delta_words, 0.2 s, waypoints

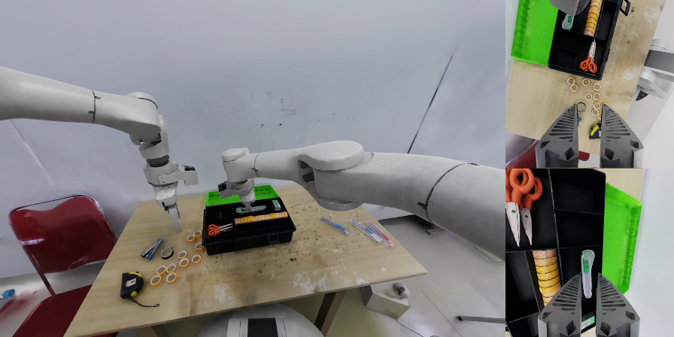R -21 571 647, 10 91 41, -16 -39 91, 34. L -266 485 465, 0 100 0, 42 0 -91, 57. Base. Camera 672, 0 50 87, 100 1 0

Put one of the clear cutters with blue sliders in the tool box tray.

R right 0 open 8 L tipaway 0 open 1 B500500500
